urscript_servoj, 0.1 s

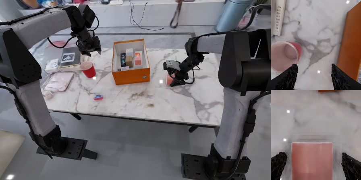R joints 7 127 94 -55 -30 -88, 412 -175 29, -3 49 -87, 100 8 1, 86. L joints -10 117 109 -64 -10 -29, 465 260 154, 33 12 -94, 34 -94 1, 54. Camera -41 -76 552, 56 15 -81, 14 -99 -8
servoj([0.1208, 2.2177, 1.6435, -0.9614, -0.5167, -1.5340]) # right
rq_move(21) # right
servoj([-0.1735, 2.0484, 1.9090, -1.1127, -0.1689, -0.5029]) # left
rq_move(109) # left

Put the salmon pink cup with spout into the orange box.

rq_move(130) # right
rq_move(108) # left
